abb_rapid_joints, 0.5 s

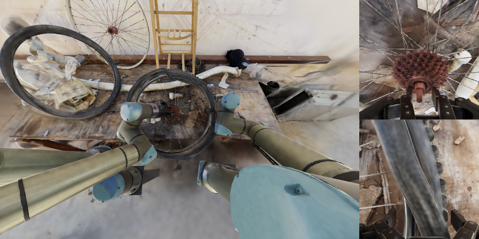R joints 76 -93 142 -158 -90 169, 435 -273 82, 32 -8 -94, -5 -100 7, 87. L joints 39 -96 143 -178 -87 24, 412 38 170, 46 -46 -76, 87 38 30, 34. Camera 77 -13 748, 42 -1 -91, -2 -100 0
T_ROB_R: MoveAbsJ [76.2,-93.3,141.9,-158.4,-90.0,168.8], vmax, fine, tool0;
T_ROB_R: g_MoveTo 86.8;
T_ROB_L: MoveAbsJ [39.3,-96.2,143.3,-177.8,-87.0,24.0], vmax, fine, tool0;
T_ROB_L: g_MoveTo 33.6;

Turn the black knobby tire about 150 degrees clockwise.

T_ROB_R: MoveAbsJ [76.3,-100.2,140.8,-150.3,-90.0,169.0], vmax, fine, tool0;
T_ROB_R: g_MoveTo 87.3;
T_ROB_L: MoveAbsJ [38.5,-104.7,144.0,-170.1,-86.3,23.5], vmax, fine, tool0;
T_ROB_L: g_MoveTo 87.4;
